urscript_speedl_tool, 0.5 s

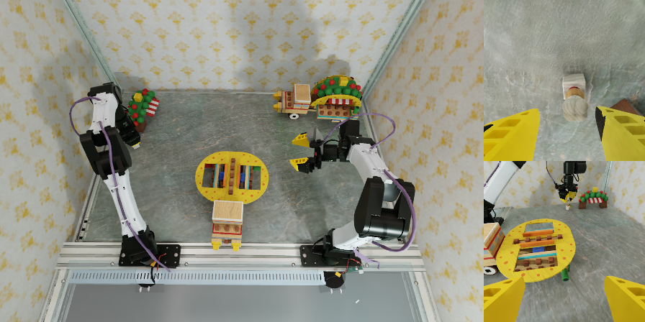R 182 756 464, -95 26 19, 20 2 98, 74. L -435 889 608, 3 100 -4, -58 5 81, 52. Camera 954, 1 87 49, 100 -1 0

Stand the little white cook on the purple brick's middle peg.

speedl(in_tool([0.000, 0.000, 0.000, 0.00, 0.00, 0.00]), a=5) # right
rq_move(55) # right
speedl(in_tool([-0.002, -0.001, 0.003, 0.01, 0.00, -0.01]), a=5) # left
rq_move(112) # left
